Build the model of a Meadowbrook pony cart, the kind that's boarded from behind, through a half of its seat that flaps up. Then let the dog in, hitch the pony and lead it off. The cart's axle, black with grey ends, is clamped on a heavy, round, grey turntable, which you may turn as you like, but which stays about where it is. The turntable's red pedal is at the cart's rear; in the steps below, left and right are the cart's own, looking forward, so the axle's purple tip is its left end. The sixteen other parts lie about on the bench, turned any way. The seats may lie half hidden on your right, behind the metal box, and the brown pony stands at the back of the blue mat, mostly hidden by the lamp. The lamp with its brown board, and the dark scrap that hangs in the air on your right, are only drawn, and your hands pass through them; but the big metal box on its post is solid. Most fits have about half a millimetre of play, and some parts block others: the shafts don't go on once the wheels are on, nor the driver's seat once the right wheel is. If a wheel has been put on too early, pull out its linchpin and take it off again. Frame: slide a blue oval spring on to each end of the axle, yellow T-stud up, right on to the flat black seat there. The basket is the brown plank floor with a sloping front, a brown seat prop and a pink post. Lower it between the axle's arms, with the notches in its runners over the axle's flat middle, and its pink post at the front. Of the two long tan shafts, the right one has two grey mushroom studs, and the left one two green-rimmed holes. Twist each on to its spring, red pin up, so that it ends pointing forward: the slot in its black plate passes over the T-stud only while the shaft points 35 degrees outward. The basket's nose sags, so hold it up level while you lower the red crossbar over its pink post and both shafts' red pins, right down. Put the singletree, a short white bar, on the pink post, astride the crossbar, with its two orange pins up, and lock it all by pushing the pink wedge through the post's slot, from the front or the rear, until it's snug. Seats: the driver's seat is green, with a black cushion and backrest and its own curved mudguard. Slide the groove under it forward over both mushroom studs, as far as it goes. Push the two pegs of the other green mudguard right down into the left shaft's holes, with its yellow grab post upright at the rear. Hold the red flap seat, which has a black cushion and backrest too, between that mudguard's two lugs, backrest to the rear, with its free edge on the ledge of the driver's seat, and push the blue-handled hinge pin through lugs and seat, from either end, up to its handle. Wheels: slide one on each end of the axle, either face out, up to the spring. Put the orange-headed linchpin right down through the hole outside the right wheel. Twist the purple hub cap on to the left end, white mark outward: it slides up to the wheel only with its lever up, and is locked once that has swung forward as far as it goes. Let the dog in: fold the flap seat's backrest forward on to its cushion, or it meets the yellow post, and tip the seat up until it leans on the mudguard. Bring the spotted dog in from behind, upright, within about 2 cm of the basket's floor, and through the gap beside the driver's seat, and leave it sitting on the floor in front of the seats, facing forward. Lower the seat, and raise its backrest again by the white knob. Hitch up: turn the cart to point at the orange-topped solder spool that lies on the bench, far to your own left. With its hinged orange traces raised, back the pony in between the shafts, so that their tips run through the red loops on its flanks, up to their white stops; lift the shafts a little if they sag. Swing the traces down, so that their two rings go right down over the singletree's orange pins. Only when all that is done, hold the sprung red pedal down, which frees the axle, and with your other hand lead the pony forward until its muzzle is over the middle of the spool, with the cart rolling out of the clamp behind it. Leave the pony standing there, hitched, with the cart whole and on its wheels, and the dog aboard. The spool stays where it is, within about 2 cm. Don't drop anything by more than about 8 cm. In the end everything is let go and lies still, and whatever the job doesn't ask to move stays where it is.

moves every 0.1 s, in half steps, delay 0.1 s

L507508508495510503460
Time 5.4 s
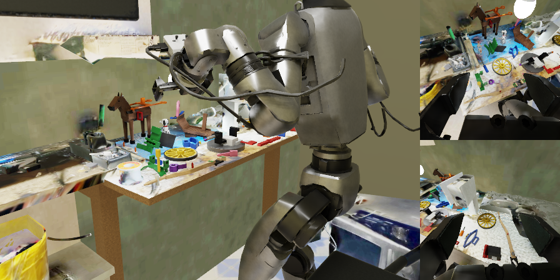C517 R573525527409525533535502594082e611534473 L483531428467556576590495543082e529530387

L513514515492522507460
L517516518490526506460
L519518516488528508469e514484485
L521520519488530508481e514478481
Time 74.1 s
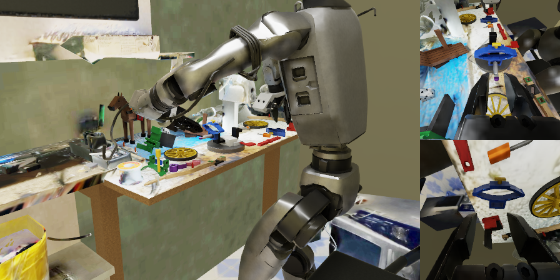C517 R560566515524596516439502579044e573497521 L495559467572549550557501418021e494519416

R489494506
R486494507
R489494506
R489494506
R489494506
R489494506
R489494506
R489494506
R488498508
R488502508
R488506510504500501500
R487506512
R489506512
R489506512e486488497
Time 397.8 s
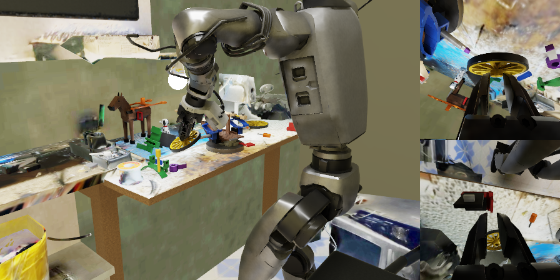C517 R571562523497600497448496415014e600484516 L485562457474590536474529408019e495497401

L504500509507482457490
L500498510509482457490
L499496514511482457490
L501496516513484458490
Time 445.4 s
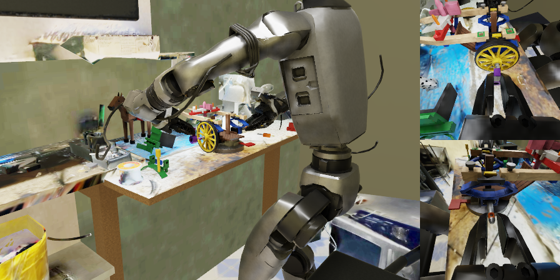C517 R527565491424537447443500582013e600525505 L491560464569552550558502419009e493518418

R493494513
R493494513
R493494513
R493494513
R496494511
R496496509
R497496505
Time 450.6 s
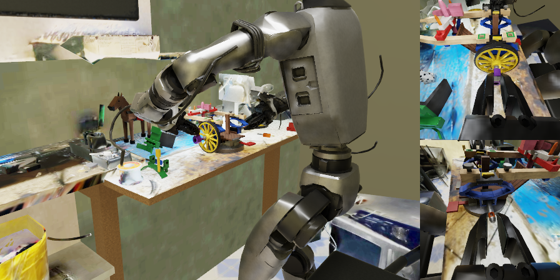C517 R526565493423537448444500583013e600525505 L494560463563550559569500427009e494514409

hold
hold
hold
L502500502
L503500505
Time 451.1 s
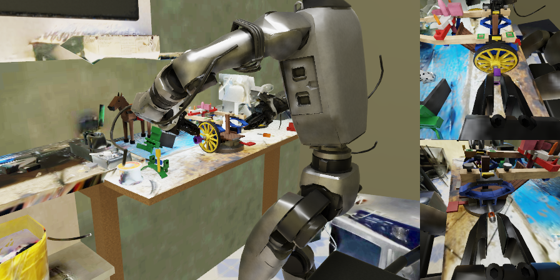C517 R526565493423537448444500583013e600525505 L494560463563550559569500427009e494514409

L505500505
L505498505
L503498505
L501498504
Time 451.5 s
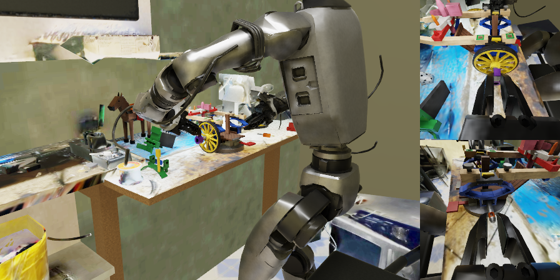C517 R526565493423537448444500583013e600525505 L495560463563550559569499427009e494514409

L501498504
L501498504
L503498503
L503498505
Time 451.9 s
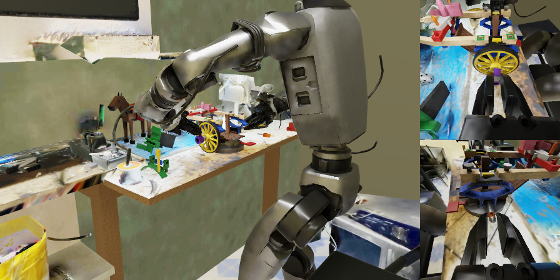C517 R526565493423537448444500583013e600525505 L495560464563550559569499428009e494514409

L505498505
L503498505
L503498505
hold
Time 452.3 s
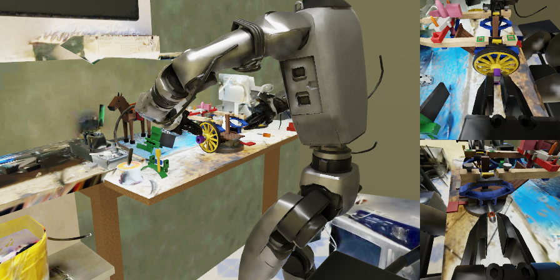C517 R526565493423537448445500583013e600525505 L496560464563550559569499428009e494514409

hold
hold
L502498502
L503498505
L505498505
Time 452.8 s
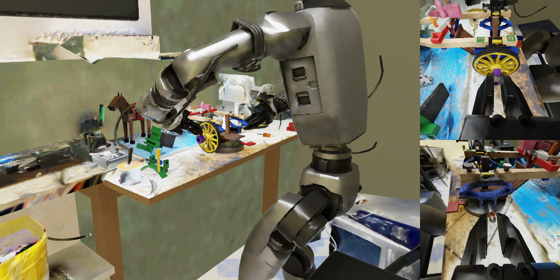C517 R526565493423537448445500583013e600525505 L496560465563550559569499427009e494514409

L505498507
L505498507
L505498505
L505498505
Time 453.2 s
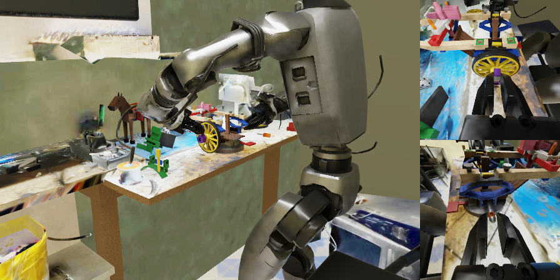C517 R526565493423537448445500583013e600525505 L497560466563550559569499427009e494514409

L505498505
L505498507
L503498505
L502498502
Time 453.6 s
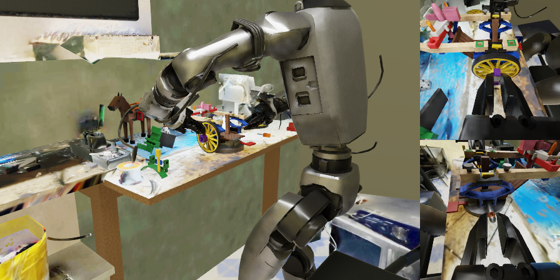C517 R526565493423537448445500583013e600525505 L498560466563551559569499428009e494513409

L502498502
L502498502
L502498502
L502498502
L502498502
L502498502
hold
L502498502
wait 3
L499498504493500492492
L497498503487500485492
L495498505480498479492
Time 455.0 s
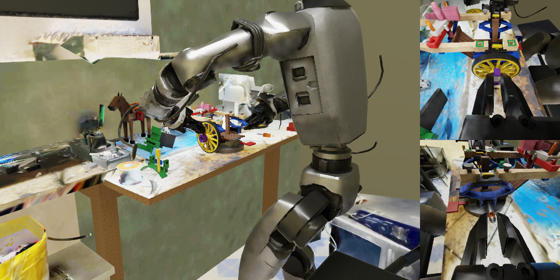C517 R526565493423537448445500583013e600525505 L498560466564551557568497427009e494513409

L494500507478496477492
L494500507478496477492
L495500505478498477492
L495500505478498477492
